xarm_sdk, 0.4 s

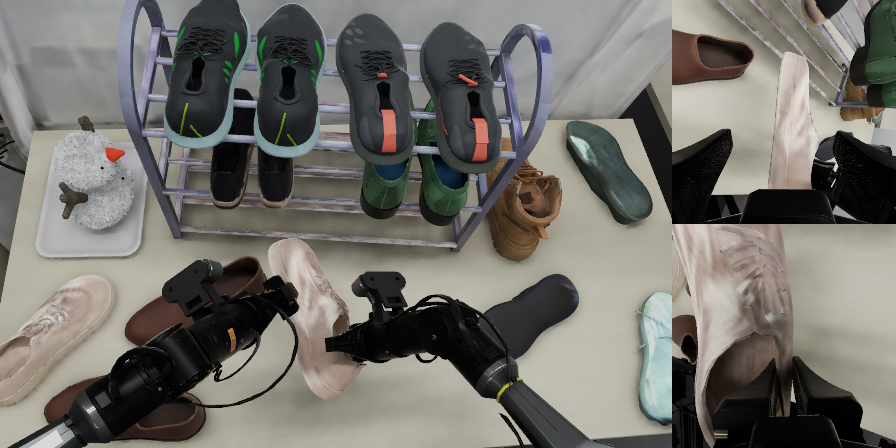R 210 -104 171, 15 44 -89, 14 -90 -42, 13. L 240 33 269, 49 -38 -78, 31 -76 56, 99. Camera -3 6 1046, 43 -10 -90, -5 -99 9
right.set_servo_cartesian([210.4, -104.3, 170.8, -154.8, -11.3, 3.9])
right.set_gripper_position(111)
left.set_servo_cartesian([239.7, 33.4, 269.0, 144.3, -15.1, 32.8])
left.set_gripper_position(847)

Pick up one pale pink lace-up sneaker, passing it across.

right.set_servo_cartesian([206.7, -54.3, 189.9, -146.8, -13.1, 4.2])
right.set_gripper_position(0)
left.set_servo_cartesian([244.2, 58.8, 275.5, 146.6, -15.9, 38.7])
left.set_gripper_position(848)
